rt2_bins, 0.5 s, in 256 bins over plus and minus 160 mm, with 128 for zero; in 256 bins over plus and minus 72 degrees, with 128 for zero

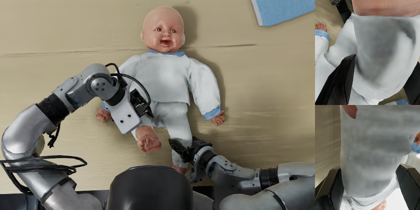R 154 -54 38, 46 57 -68, -12 80 59, 55. L 196 47 132, -47 -49 -73, -56 81 -18, 49. Camera 149 2 861, 12 1 -99, 0 -100 -1

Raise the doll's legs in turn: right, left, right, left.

0 125 129 127 129 128 128 210 103 132 109 127 88 123 233
